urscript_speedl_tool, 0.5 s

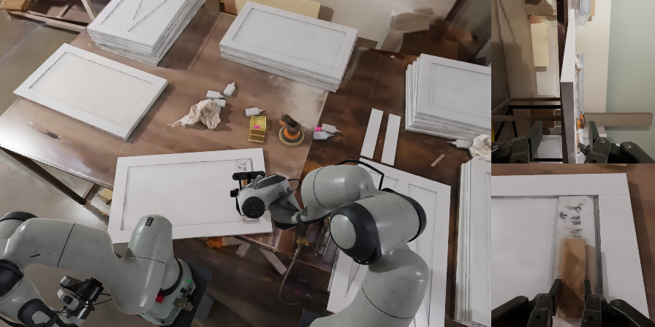R 4 1163 497, -4 84 53, 100 0 8, 29. L -506 1196 236, 45 0 89, 0 -100 0, 56. Camera 1203, 0 88 47, 100 0 0

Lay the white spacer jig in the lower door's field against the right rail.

speedl(in_tool([0.018, 0.000, 0.013, 0.00, 0.01, 0.00]), a=5) # right
rq_move(229) # right
speedl(in_tool([0.000, 0.000, 0.000, 0.00, 0.00, 0.00]), a=5) # left
rq_move(96) # left
